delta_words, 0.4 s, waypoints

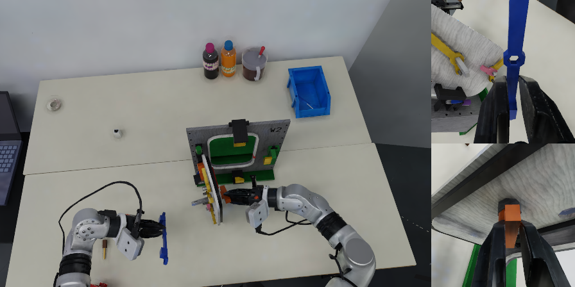R 16 830 250, -95 30 12, -18 -79 59, 11. L -155 812 161, 82 56 5, -37 60 -70, 10. Camera 1017, -2 90 44, 100 2 0

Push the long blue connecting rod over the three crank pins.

R right 0 tipaway 0 close 11 L down 3 away 32 tipnear 10 ccw 16 tipright 20 close 10
